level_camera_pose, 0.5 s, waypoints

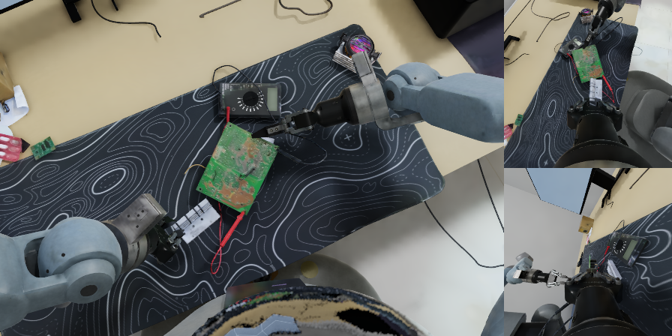R 7 944 269, -94 24 -23, 17 94 30, 2. L -130 908 92, 25 94 22, 67 0 -74, 19. Camera 1028, 0 98 21, 100 0 0
R502736317406524477517594530002 L467727273525594522567500426019

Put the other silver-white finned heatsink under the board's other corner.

R502736317406524477517594530000 L480725278524594522568500427000
